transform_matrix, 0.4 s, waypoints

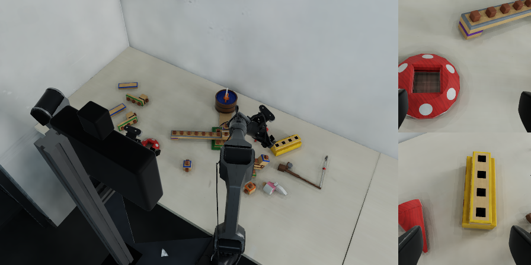R 474 -212 116, 58 -36 -73, -51 -86 2, 77. L 187 178 78, 71 -13 -69, -1 -98 17, 97. Camera -346 -411 1176, 51 33 -79, 53 -85 -1
right matrix: 0.640 -0.508 0.576 0.474 -0.358 -0.861 -0.361 -0.212 0.680 0.025 -0.733 0.116; gripper: 0.077
left matrix: 0.701 -0.008 0.713 0.187 0.118 -0.985 -0.127 0.178 0.703 0.173 -0.690 0.078; gripper: 0.097

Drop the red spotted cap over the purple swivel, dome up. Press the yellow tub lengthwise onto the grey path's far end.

right matrix: 0.582 -0.559 0.590 0.475 -0.397 -0.829 -0.394 -0.235 0.709 -0.005 -0.705 0.083; gripper: 0.078
left matrix: 0.690 0.022 0.723 0.185 0.040 -0.999 -0.008 0.206 0.723 0.034 -0.690 0.064; gripper: 0.098
